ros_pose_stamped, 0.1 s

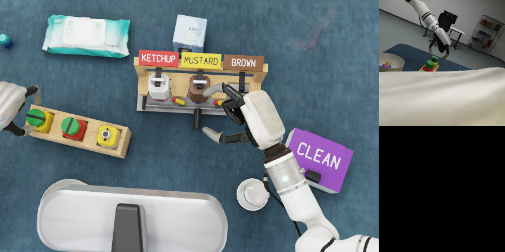R 392 -5 256, -1 100 -7, 93 4 37, 59, tips -21 87 129, -33 141 146, -32 81 87, -42 81 67, -56 83 55. L 394 370 137, -7 -38 -92, 98 -18 0, 47, tips -3 90 126, 12 135 147, 18 80 84, 35 78 77, 50 82 63. Camera 205 21 1124, 18 1 -98, 5 -100 0
right_pose: {position: {x: 0.3922, y: -0.0051, z: 0.2559}, orientation: {x: -0.406, y: -0.610, z: -0.562, w: 0.384}}
right_gripper: {position: 0.0591}
right_thumb: {thumb_x: -0.0206, thumb_y: 0.0874, thumb_z: 0.1291}
right_index: {index_x: -0.0330, index_y: 0.1414, index_z: 0.1460}
right_middle: {middle_x: -0.0321, middle_y: 0.0806, middle_z: 0.0869}
right_ring: {ring_x: -0.0422, ring_y: 0.0811, ring_z: 0.0669}
right_little: {little_x: -0.0563, little_y: 0.0834, little_z: 0.0545}
left_pose: {position: {x: 0.3939, y: 0.3702, z: 0.1369}, orientation: {x: 0.753, y: 0.628, z: -0.149, w: 0.127}}
left_gripper: {position: 0.0473}
left_thumb: {thumb_x: -0.0027, thumb_y: 0.0896, thumb_z: 0.1260}
left_index: {index_x: 0.0124, index_y: 0.1349, index_z: 0.1467}
left_middle: {middle_x: 0.0182, middle_y: 0.0800, middle_z: 0.0842}
left_ring: {ring_x: 0.0351, ring_y: 0.0785, ring_z: 0.0769}
left_little: {little_x: 0.0501, little_y: 0.0824, little_z: 0.0634}

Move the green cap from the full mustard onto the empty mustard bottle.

right_pose: {position: {x: 0.3923, y: -0.0051, z: 0.2559}, orientation: {x: -0.406, y: -0.610, z: -0.562, w: 0.383}}
right_gripper: {position: 0.0643}
right_thumb: {thumb_x: -0.0205, thumb_y: 0.0877, thumb_z: 0.1287}
right_index: {index_x: -0.0331, index_y: 0.1406, index_z: 0.1460}
left_pose: {position: {x: 0.3926, y: 0.3698, z: 0.1268}, orientation: {x: 0.757, y: 0.624, z: -0.148, w: 0.123}}
left_gripper: {position: 0.0542}
left_thumb: {thumb_x: -0.0028, thumb_y: 0.0901, thumb_z: 0.1253}
